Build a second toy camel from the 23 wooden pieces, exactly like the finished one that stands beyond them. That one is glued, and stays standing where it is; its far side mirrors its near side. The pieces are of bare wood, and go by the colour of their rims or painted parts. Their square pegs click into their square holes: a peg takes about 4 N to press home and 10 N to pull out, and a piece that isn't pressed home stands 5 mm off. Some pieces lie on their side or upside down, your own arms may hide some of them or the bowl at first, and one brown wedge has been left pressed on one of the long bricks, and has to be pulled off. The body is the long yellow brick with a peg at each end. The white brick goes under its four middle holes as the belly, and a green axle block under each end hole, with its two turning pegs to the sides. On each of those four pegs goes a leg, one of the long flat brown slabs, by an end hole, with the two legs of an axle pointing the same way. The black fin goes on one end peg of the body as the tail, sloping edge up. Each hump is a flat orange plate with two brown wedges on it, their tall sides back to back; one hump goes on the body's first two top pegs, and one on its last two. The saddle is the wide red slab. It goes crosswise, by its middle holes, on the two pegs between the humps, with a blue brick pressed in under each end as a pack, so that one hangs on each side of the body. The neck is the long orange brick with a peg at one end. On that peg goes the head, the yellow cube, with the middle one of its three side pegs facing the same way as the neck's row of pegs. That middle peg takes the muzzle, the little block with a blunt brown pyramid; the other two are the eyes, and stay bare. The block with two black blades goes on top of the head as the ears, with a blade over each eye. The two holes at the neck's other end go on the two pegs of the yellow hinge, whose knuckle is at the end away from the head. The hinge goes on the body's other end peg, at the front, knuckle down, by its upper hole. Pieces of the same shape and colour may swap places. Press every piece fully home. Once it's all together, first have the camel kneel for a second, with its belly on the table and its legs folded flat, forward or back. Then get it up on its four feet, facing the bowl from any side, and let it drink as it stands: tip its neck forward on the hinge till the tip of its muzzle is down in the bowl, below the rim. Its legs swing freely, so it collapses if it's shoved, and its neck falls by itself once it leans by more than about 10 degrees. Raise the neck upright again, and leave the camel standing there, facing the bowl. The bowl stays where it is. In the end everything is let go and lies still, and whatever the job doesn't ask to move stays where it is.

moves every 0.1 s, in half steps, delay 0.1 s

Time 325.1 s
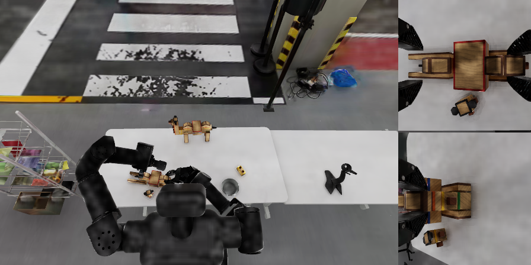C558 R452836368427568510486500401032e548772296 L416823374479598503485500401049e396694333

R500500498502500500521 L497480454505478450515
R500500498500500502508 L502488436506476437506
R506484500 L497506422504472436500
R516472499 L501518420504472436500
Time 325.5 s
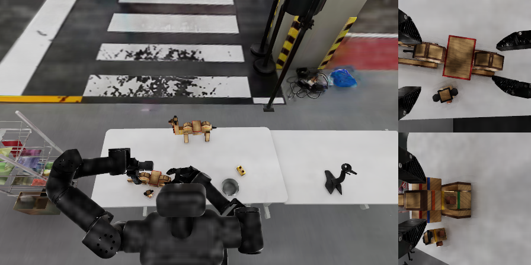C558 R452836368427568510486500401055e549772296 L416820364516599506502506400066e373695313

R532450498500500494500 L503544422504472436500
R546438493499500486500 L499566424504472436500e471578416
R579450485500498474500 L498602438501474446500e510592501
R611468475500496464500 L499630454499478454500
